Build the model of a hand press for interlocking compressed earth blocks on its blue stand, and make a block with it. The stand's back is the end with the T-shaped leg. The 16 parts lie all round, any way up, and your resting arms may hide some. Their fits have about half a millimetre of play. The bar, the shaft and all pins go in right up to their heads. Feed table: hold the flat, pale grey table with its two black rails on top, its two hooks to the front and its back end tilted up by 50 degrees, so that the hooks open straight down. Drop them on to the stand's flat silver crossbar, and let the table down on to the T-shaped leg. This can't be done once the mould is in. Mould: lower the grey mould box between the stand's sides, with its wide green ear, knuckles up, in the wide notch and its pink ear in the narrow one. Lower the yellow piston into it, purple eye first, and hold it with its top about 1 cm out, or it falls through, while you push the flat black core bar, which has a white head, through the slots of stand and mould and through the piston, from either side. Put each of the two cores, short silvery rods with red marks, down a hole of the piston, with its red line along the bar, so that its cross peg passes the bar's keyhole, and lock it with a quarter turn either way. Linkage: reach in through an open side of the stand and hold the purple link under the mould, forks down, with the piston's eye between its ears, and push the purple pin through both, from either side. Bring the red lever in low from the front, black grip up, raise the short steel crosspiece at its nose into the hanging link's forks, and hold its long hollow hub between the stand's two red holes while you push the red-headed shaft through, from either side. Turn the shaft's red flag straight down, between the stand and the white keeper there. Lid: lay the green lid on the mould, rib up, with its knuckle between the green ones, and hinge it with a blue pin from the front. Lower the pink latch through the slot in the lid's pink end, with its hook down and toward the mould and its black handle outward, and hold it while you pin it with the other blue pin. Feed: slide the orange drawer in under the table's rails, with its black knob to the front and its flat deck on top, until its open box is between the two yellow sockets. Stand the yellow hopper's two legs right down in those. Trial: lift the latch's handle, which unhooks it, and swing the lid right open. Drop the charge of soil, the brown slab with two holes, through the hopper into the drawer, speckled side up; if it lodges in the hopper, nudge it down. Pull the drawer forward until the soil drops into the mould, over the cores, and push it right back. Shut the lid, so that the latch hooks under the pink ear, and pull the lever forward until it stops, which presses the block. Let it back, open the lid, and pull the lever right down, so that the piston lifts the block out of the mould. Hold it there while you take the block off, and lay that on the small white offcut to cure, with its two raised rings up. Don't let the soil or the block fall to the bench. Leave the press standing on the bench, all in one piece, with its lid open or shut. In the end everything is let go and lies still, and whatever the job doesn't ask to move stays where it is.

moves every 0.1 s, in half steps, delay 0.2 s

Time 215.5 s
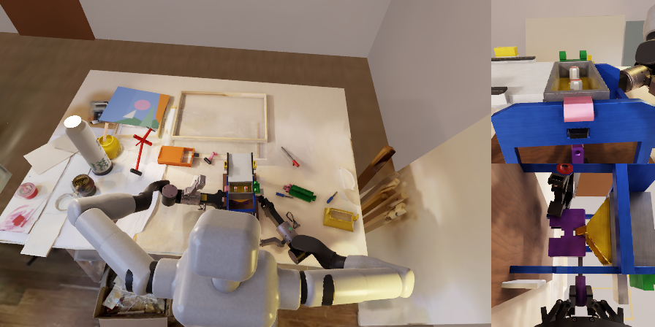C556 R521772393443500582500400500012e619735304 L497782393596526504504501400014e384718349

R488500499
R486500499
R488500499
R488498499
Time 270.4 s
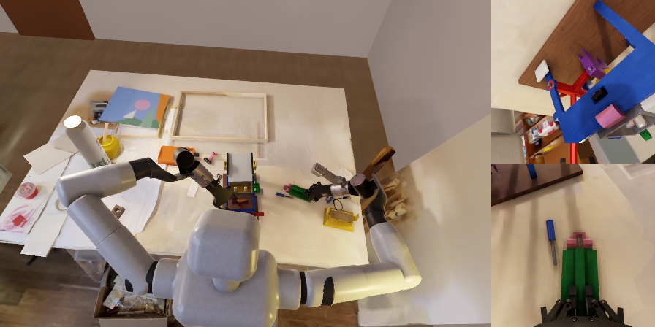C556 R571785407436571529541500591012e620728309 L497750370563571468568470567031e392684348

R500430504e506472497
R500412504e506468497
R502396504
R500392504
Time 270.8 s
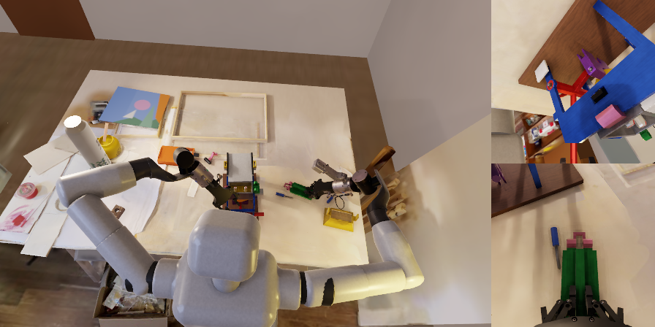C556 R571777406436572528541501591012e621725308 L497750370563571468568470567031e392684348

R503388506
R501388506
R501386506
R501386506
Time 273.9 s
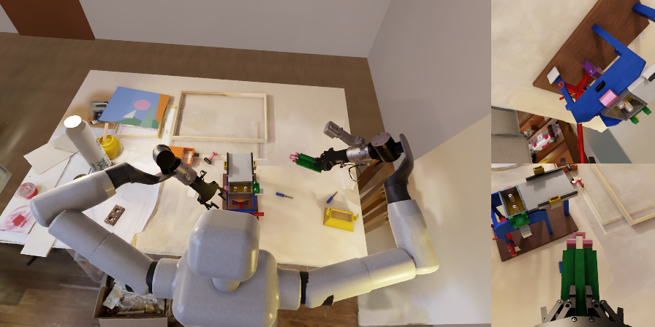C556 R565728408435571528538498593012e619702314 L485741371563575480564464568031e382683334

R304546440498458498490e459488574
R344544424496464500490e461496560
R376534437496476502490e466498547
R414528442494480501490e477500532
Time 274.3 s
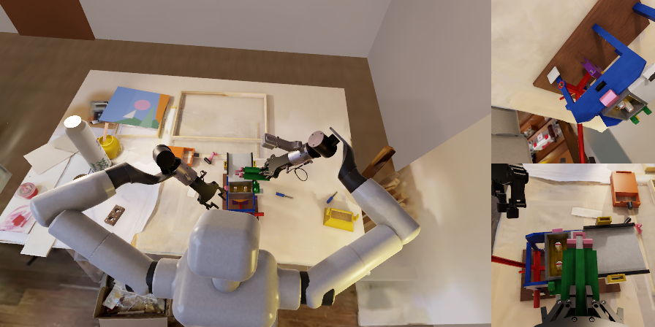C556 R518735399430571507506497600012e611698331 L485741371563575480564464568031e382683334

R485510487
R502504500
R502504500
R502504500
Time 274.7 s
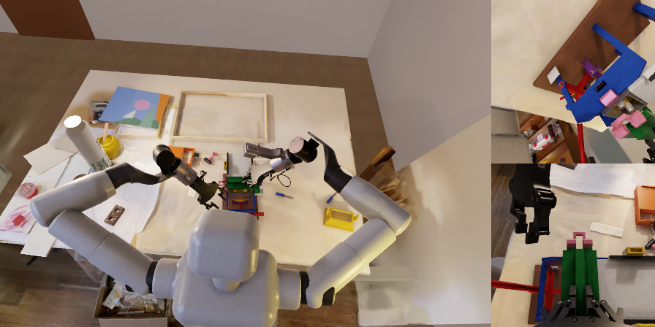C556 R504739392429571498496499600012e607698336 L485742371563575480564464568031e382683334

R502504500
R502504500
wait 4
R502506500
R502512500
R500510500
R500510498
R500512500
R500512500
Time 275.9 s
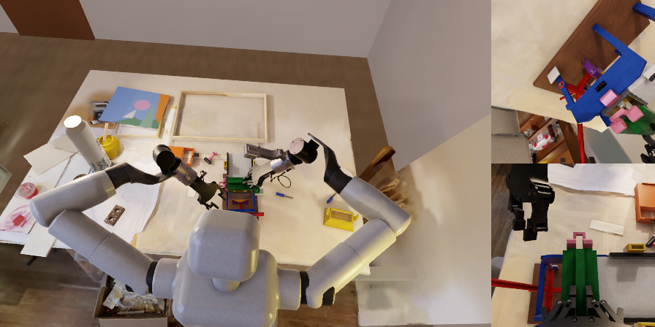C556 R505741392429571499497499600012e607699336 L485742371563575480564464568031e382683334

R500506498
hold
hold
hold
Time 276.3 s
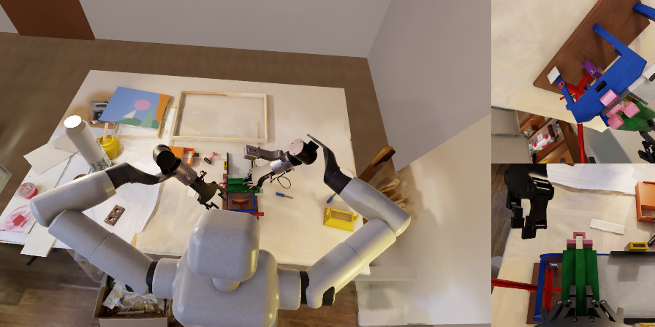C556 R505742392429571498497499600012e607699336 L485742371563575480564464568031e382683334

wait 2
R500502500
R500504500
R500506500
R500510500
R500512500
R500514500
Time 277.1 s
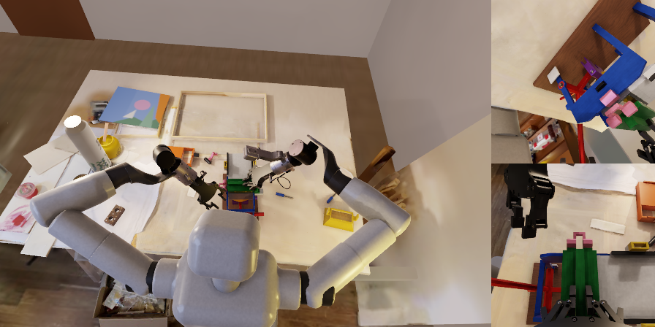C556 R505743392429571498496499600012e607700336 L485742371563575480564464568031e382683334

R500516500
R500512500
R500508500
R500508500
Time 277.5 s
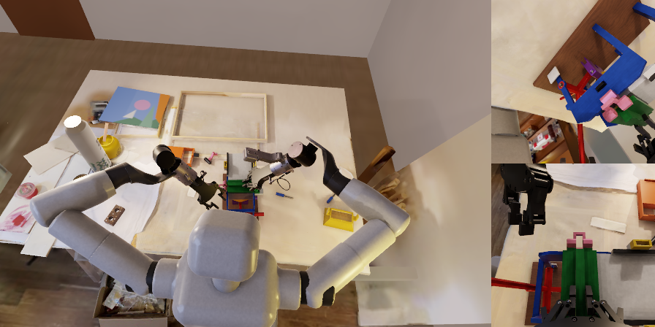C556 R505745392429571498496499600012e607700336 L485742371563575480564464568031e382683334

R500506500
hold
hold
hold
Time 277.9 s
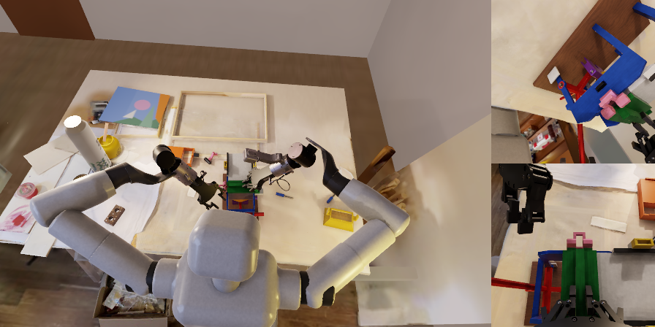C556 R505746392429571498496499600012e607701336 L485742371563575480564464568031e382683334

R500502500498500500521
R500502500498500500521
R500502500500500500517
hold
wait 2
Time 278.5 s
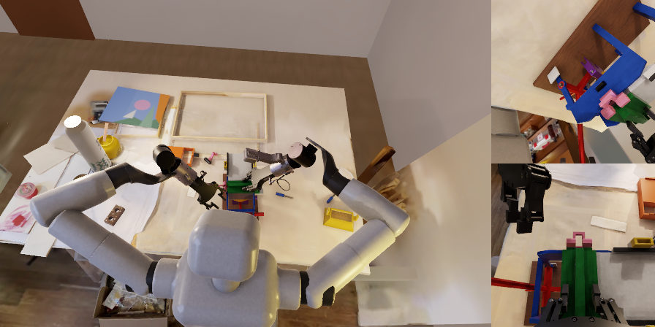C556 R505746392429571498497499600031e607701336 L485742371563575480564464568031e382683334

hold
R504498500
R506494499
R516484501
R524474502
R533464505
R537460505
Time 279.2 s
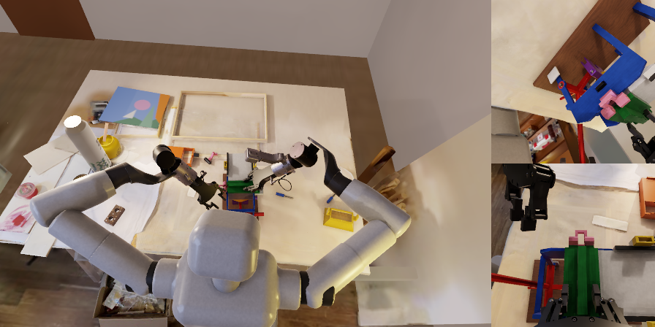C556 R507745391429571497496499600031e608701335 L485742371563575480564464568031e382683334

R531464505
R521472506
R510484503
R504492504
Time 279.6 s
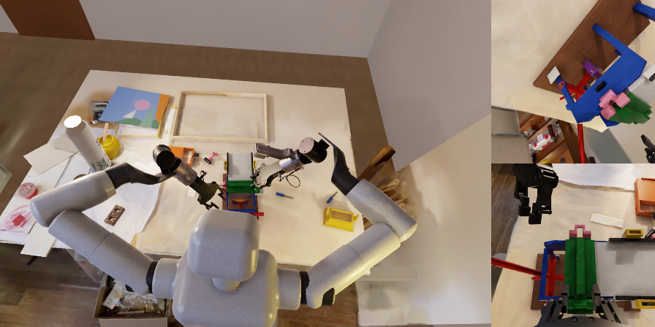C556 R513739392429571498496499600031e610699332 L485742371563575480564464568031e382683334

R500496502
R500496500
R500496500
R500496500
R500496502
R500496502
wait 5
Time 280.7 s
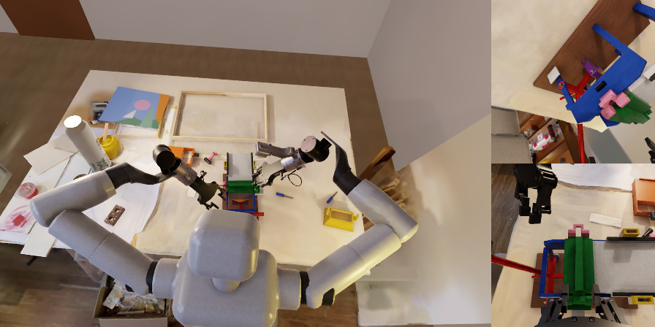C556 R514738392429571498496499600031e610699332 L485742371563575480564464568031e382683334

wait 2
R509502507504498498500e500496500
R534506525515492491500e499486494
R566510544529486483500e501478488
R595514554536482477500e504472482
R611516550533482471500e504472478
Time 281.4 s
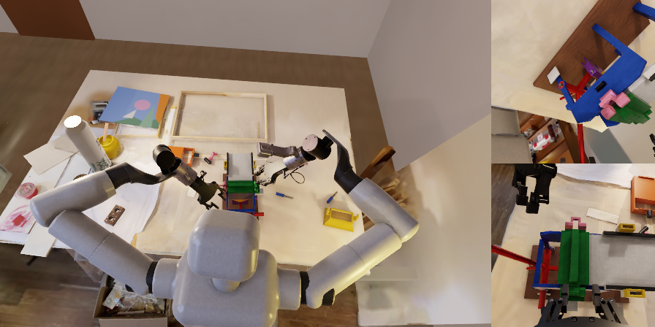C556 R518739395433574501491491599031e610697331 L485742371563575480564464568031e382683334

R608514540526484472500e504476480
R575506525516490480500e503484486
R533502511507498491500e501492492
R508500501
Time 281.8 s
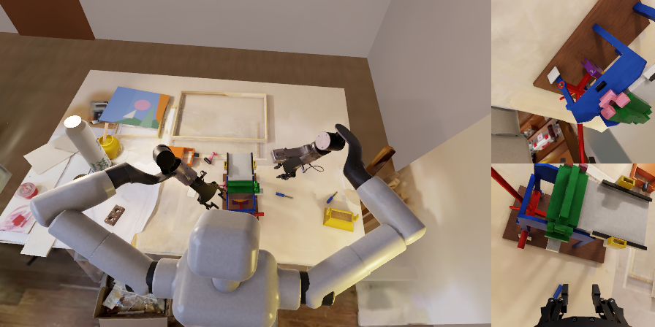C556 R538742404447584510475474593031e611692328 L485742371563575480564464568031e382683334

hold
hold
hold
hold
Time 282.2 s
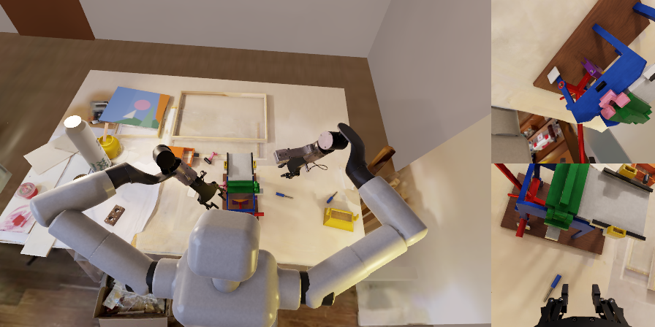C556 R540741405449585511474472593031e611691327 L485742371563575480564464568031e382683334

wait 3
R506508501502498498500e500500500
R529524509505494491500e500500500
R560546517509488483500e502502498
R590566520510484473500e502502498
R612580514509480467500e504502496
R629586504507476463500e503500494
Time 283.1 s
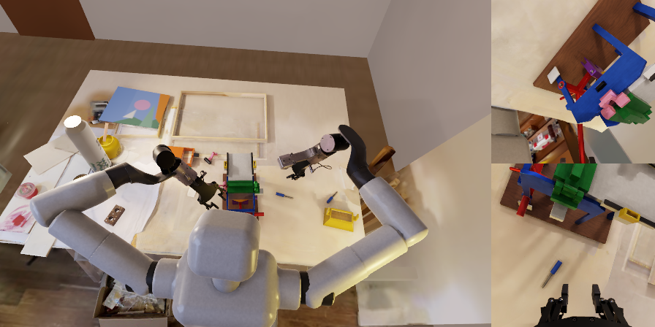C556 R549748407456589512465470589031e611692327 L485742371563575480564464568031e382683334

R642586493502472460500e503500494
R645580481496470460500e504502496
R638570471491472463500e502502496
R621556467489476469500e502502496
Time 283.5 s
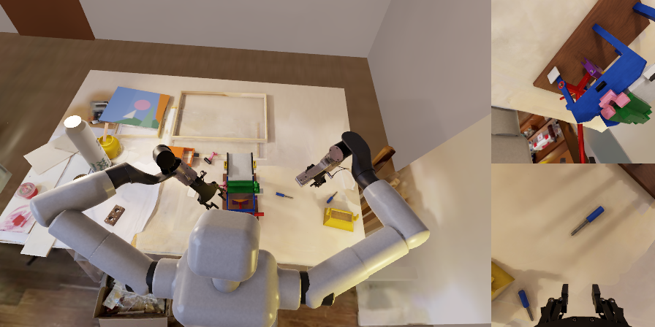C556 R575765408480597510441480578031e612692326 L485742371563575480564464568031e382683334

R594540471490480477500e502500496
R558522481493488487500e502500498
R523508492497496494500e500500498
R506500499
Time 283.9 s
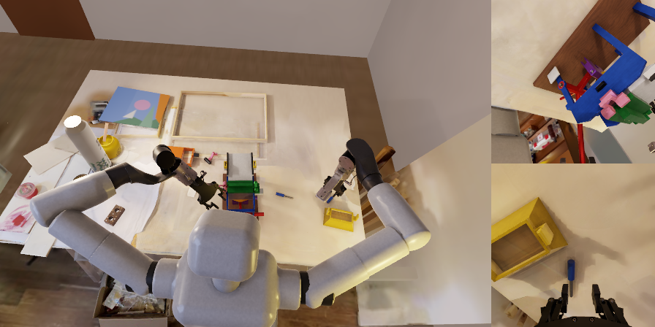C556 R597776402499600501426498567031e612692325 L485742371563575480564464568031e382683334

hold
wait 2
R500506500
R500514500498502500500
R500530500496502502500
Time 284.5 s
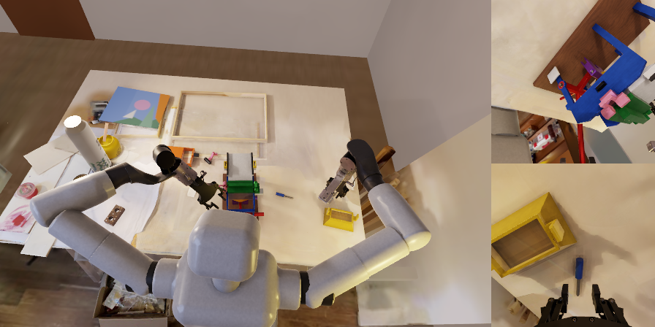C556 R599776401500600501425499566031e612692325 L485742371563575480564464568031e382683334

R500544500496502502500
R500548496496502502500
R500548496e503528510
R500540496498502500490e505528508
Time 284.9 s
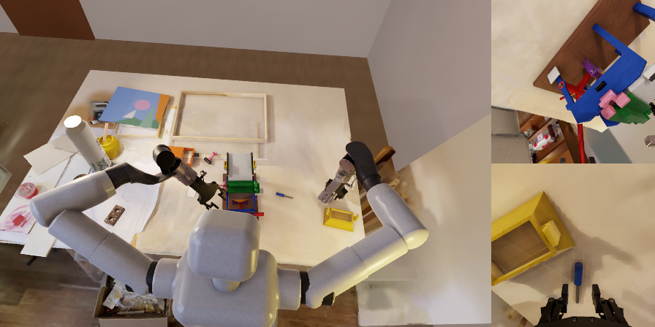C556 R599782402499600500426499567031e612694327 L485742371563575480564464568031e382683334

R498534496498502502490
R498522498498500500488
R500514498498500500494
R498506500
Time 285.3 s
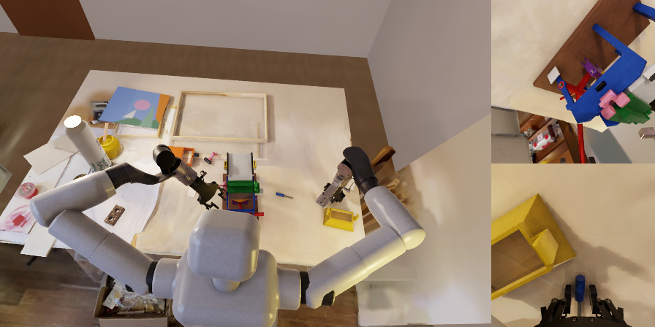C556 R599789401498600499427499568021e612697328 L485742371563575480564464568031e382683334

R500504500
R498502500500500500482
R498502500500500500482
R498502498500500500490
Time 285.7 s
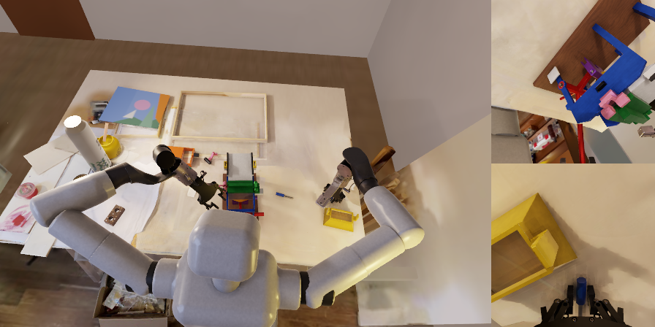C556 R599790401498600499427500568014e612698328 L485742371563575480564464568031e382683334

R498502498500500500489
R498502500500500500489
R498498500
R498496500
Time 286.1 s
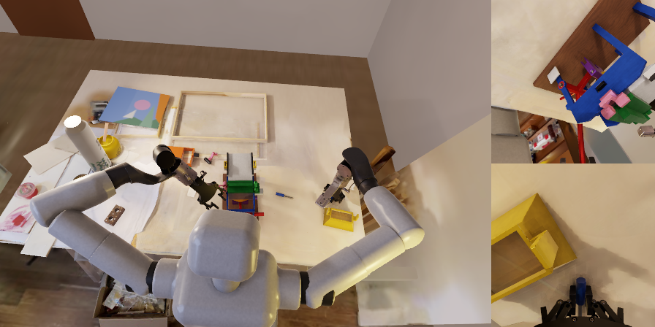C556 R599790401498600499427500568011e612698328 L485742371563575480564464568031e382683334

R498482498
R498470500
R498450502
R498436502
R498430504
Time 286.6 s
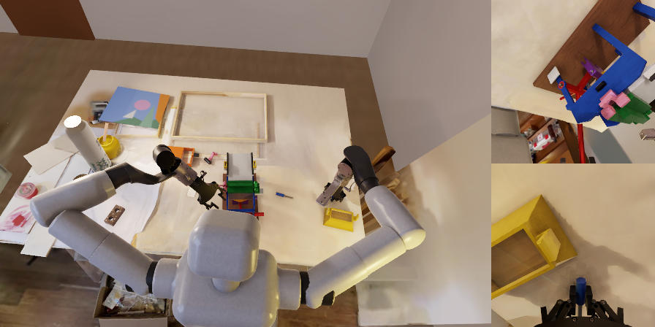C556 R599786401498600498427500568011e612697327 L485742371563575480564464568031e382683334

R498430504
R498448504
R500464504
R500484502
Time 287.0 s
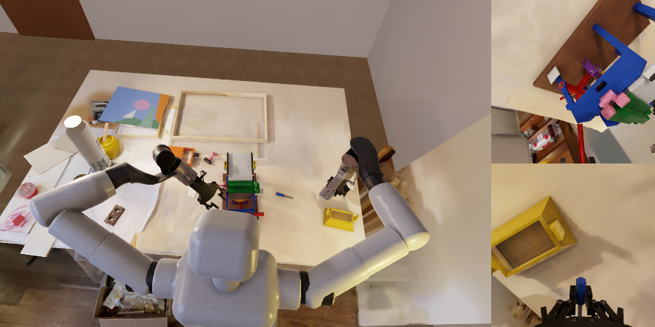C556 R599775401498600498427500568011e612693325 L485742371563575480564464568031e382683334

R498492502e494488501
Re494490503
hold
hold
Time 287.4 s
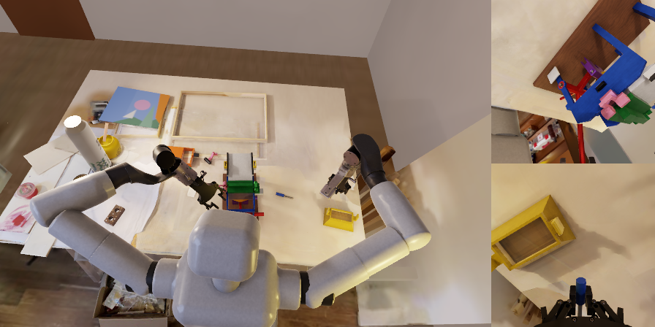C556 R599770401498600499427499568011e612692325 L485742371563575480564464568031e382683334

hold
R463502493499492512490e502504498
R377496473500474542490e511516487
R286472441503454574490e524530474
R242428405505440594490e529538463
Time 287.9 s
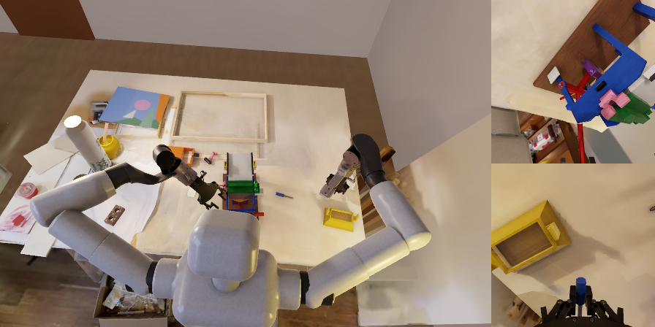C556 R592770400490600498424494564011e613692324 L485742371563575480564464568031e382683334

R256386378507440598490e528540459
R314376376508450584490e522534460
R394410411507468552490e516522472
R460462461504486520490e507510487
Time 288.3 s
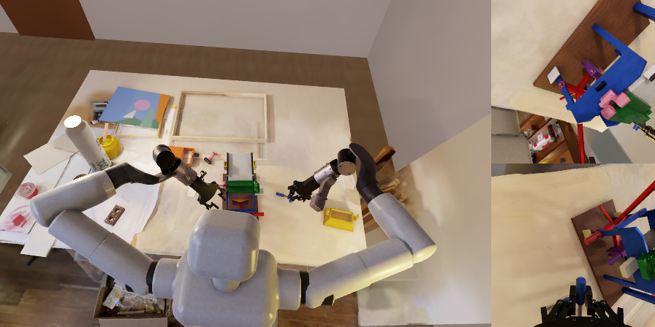C556 R545753381435575487426441532011e617698318 L485742371563575480564464568031e382683334

R493492491
hold
hold
hold
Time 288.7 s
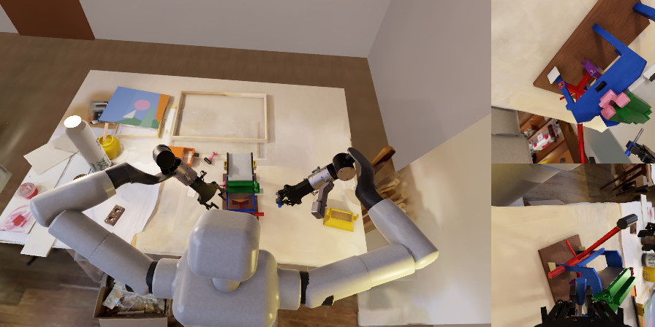C556 R535744373426564481433429523011e619700315 L485742371563575480564464568031e382683334

hold
R496504498e500502500
R483510493504500498490e502504500
R469520491509500493490e502506496
R457524486515500493490e504508496
R449524487522498494490e503510494
R443520487528498495490e503510494
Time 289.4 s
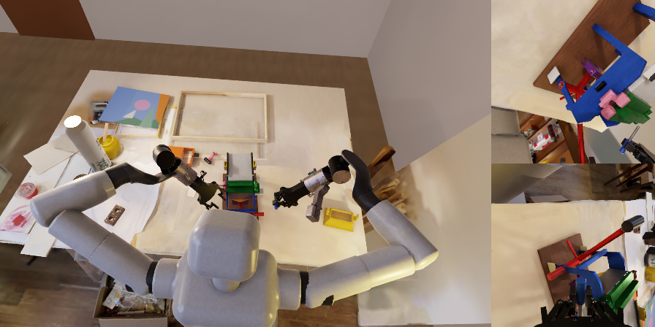C556 R531747372428567485431431520011e619701314 L485742371563575480564464568031e382683334

R443512489530496499490e503510492
R447504489530494501490e503508492
R457500492526496502490e503506494
R471498493516496503490e502504496
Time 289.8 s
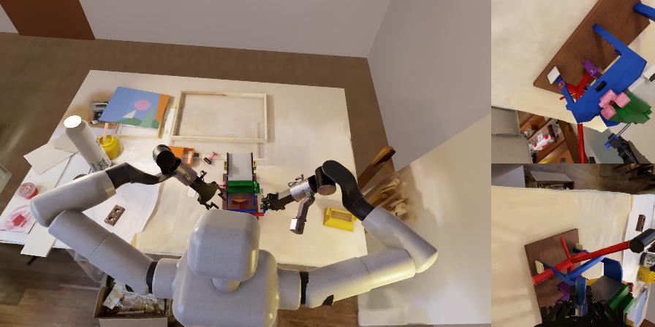C556 R520751370430571498429430505011e620703313 L485742371563575480564464568031e382683334

R488498495506498501490e502502498
hold
hold
hold
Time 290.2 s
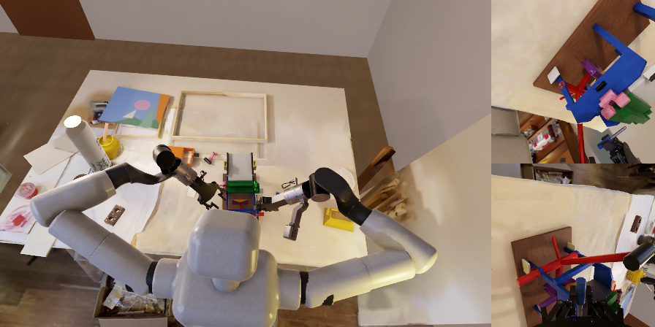C556 R516750369429570503430429496011e620703313 L485742371563575480564464568031e382683334

hold
R500500504
R501500508
R501500512
R499500514
R499500514
R499500512
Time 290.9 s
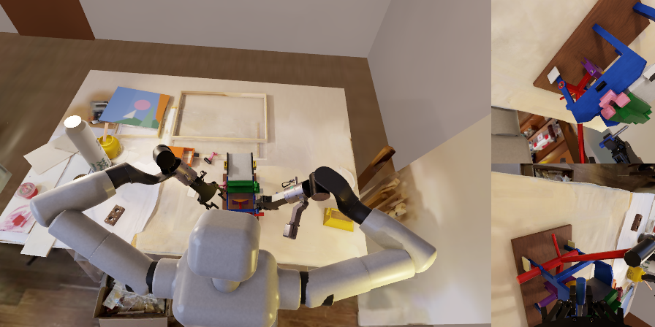C556 R516750371429570504430429496011e620703313 L485742371563575480564464568031e382683334

R499500510
R499500506
hold
hold
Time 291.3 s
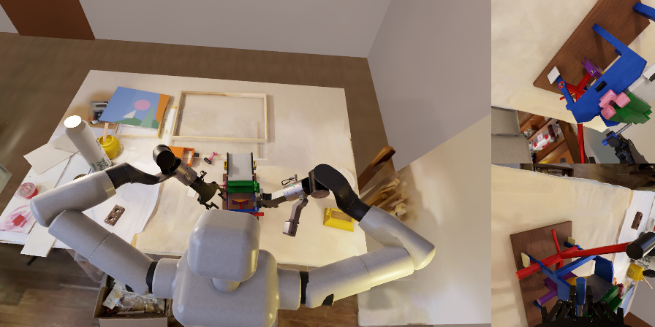C556 R516750373429570504430429496011e619703315 L485742371563575480564464568031e382683334

hold
R500500502
hold
R499500506
R499500508
R499500512
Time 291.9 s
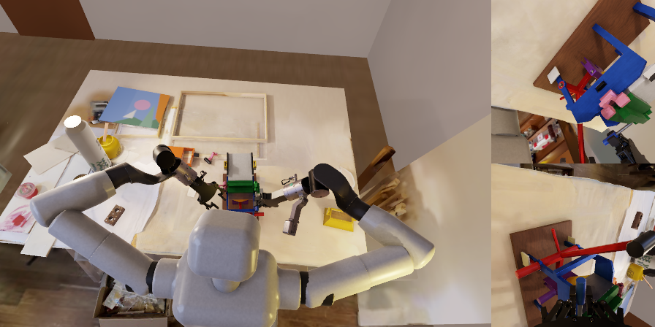C556 R516750373429570504430429496011e619703316 L485742371563575480564464568031e382683334

R499500514
R499500512
R499498512
R499498514
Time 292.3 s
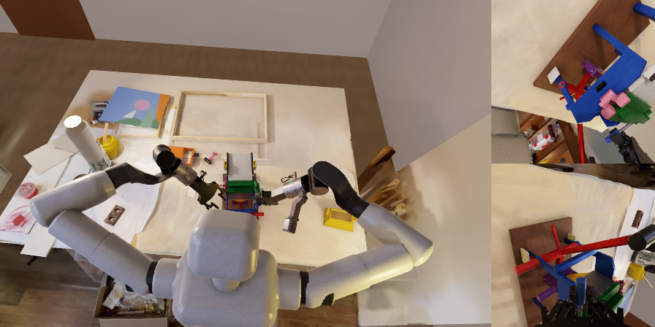C556 R515750375429570503430429496011e618702317 L485742371563575480564464568031e382683334

R499500512
R499500514
R499500514
R499500512
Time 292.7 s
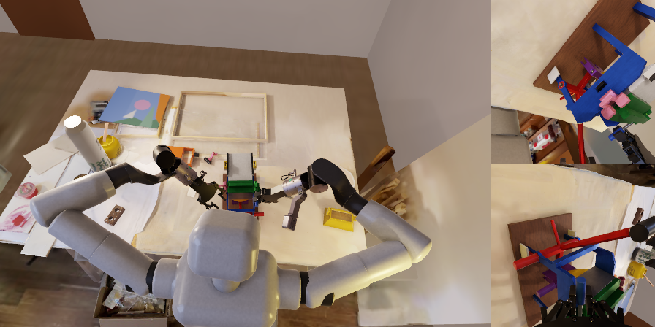C556 R515750378429570504430429496011e617702319 L485742371563575480564464568031e382683334

R499500512
R499500514
R499500514
R499500514
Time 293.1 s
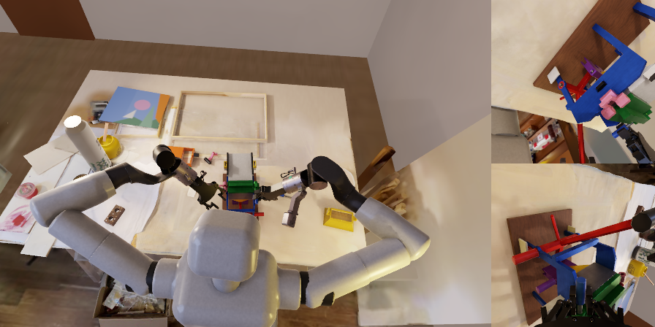C556 R515750380429570504430429496011e617701321 L485742371563575480564464568031e382683334

R497500514
R499500512
R500500500
R500500500
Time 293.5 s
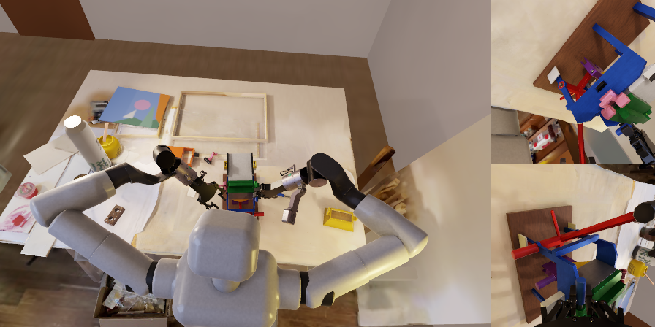C556 R515750382429570503430429496011e616701323 L485742371563575480564464568031e382683334

hold
hold
hold
R500500504
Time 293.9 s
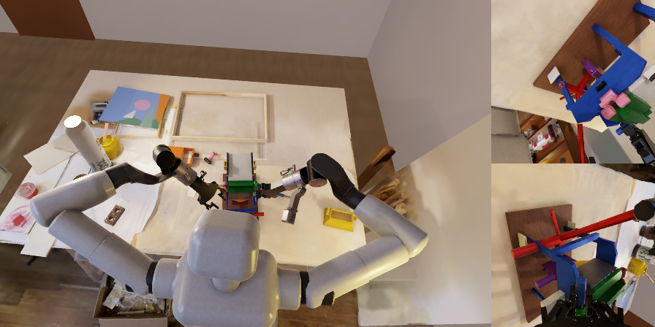C556 R515750383429570504430429496011e616701323 L485742371563575480564464568031e382683334

R499498508
R499498512
R499498514498500500490
R499498512
R499498506
